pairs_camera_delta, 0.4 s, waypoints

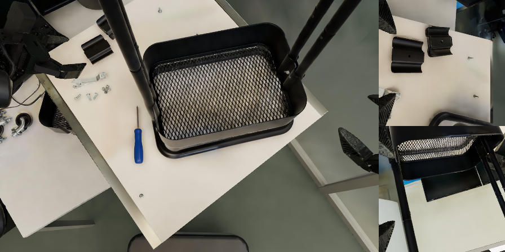R 293 -38 576, -58 -70 41, 13 -58 -80, 95. L -294 -200 841, 57 -21 79, 59 77 -23, 90. Camera 806, 0 -29 -96

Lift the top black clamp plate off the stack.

R: position x=-8 y=-2 z=-2 rotation rx=+1.2 ry=+0.7 rz=-1.0 | L: position x=+3 y=-6 z=+6 rotation rx=-0.1 ry=+0.2 rz=+0.5 grip=+1
